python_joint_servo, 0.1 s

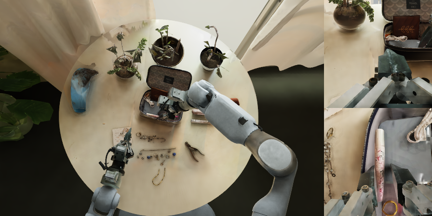R joints 27 78 -89 61 68 -23 -49, 503 120 29, -19 51 -84, 98 4 -20, 22. L joints 100 -69 -30 -128 -15 10 -4, 416 225 98, 95 -12 -27, -13 -99 -1, 0. Camera 269 71 1353, 20 3 -98, 15 -99 0
right.servo_j([0.479, 1.365, -1.545, 1.061, 1.192, -0.396, -0.856])
right.gripper.move(0.022)
left.servo_j([1.747, -1.208, -0.521, -2.232, -0.261, 0.179, -0.074])
left.gripper.move(0.000)

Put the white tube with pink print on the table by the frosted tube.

right.servo_j([0.479, 1.365, -1.545, 1.060, 1.193, -0.397, -0.858])
right.gripper.move(0.023)
